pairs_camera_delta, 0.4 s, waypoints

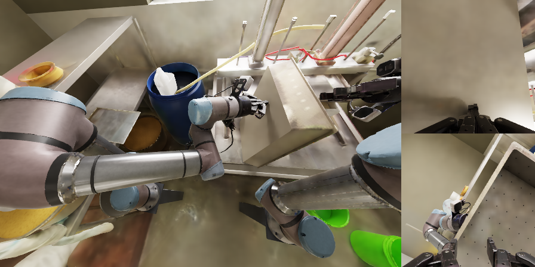R 430 -129 371, -98 2 18, 18 -2 98, 46. L 260 -124 460, 89 -20 42, -39 -79 47, 0. Camera 768, -8 -47 -88

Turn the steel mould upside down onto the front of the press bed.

R: position x=+23 y=+16 z=+11 rotation rx=+37.8 ry=+2.1 rz=-9.2 grip=-1 | L: grip=+1
